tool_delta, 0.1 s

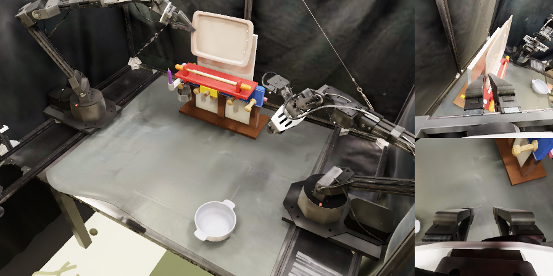R 197 641 746, -39 82 42, 71 -2 70, 29. L -50 481 1078, 89 44 -13, -4 -21 -98, 6. Camera 855, 0 68 74, 100 0 0

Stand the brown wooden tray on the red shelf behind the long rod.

R500500500500500500501 L491492510501497499494
